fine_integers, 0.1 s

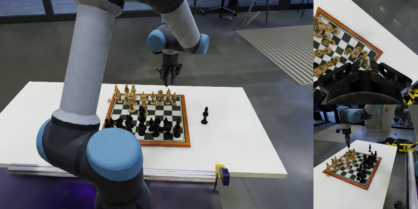R 618 -138 115, 0 0 -100, 55 -83 0, 29. Camera -351 -99 685, 81 2 -59, 2 -100 -1
61804,-13802,11500,-30079,-9023,74,2879

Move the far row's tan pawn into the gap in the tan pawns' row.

61900,-13669,9138,-30059,-9098,70,2872
